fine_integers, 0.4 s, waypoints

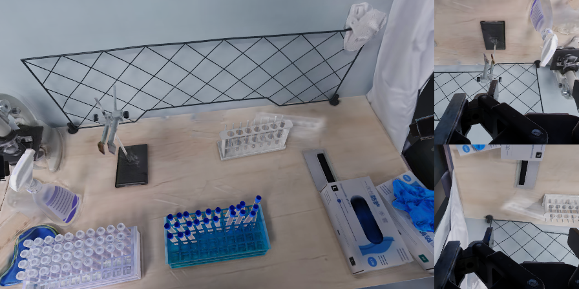R 360 -354 372, 45 0 -89, -8 100 -4, 88. L 351 357 402, 50 0 -86, 0 100 0, 88. Camera 135 48 735, 54 -7 -84, -13 -99 0
35974,-35366,37192,-1192,26738,-284,8800,35124,35723,40162,-70,26126,-27,8800

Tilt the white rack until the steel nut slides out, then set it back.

42942,-29394,32213,-8274,26768,-155,8800,35124,35723,40162,-70,26126,-27,8800
